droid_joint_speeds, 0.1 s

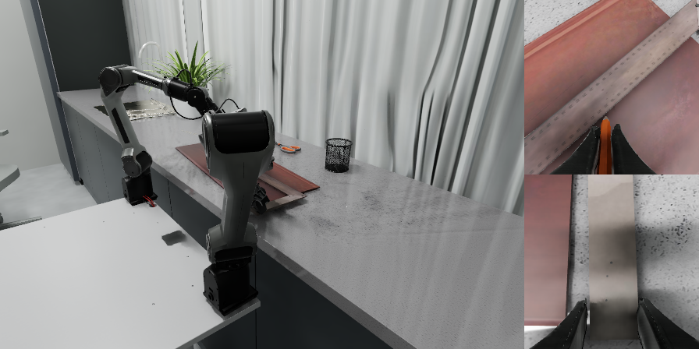R joints 65 59 -32 -29 61 80, 150 -182 24, 47 -4 -88, -4 -100 2, 32. L joints -46 78 -56 -6 33 2, 253 30 87, 45 -51 -74, -72 -69 4, 7. Camera -288 -780 430, 55 73 -39, 80 -60 0

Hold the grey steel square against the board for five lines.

[0.01, 0.07, 0.10, -0.01, -0.06, 0.06, 1.00, 0.56, -0.52, 0.24, 0.33, 0.60, -0.58, 1.00]
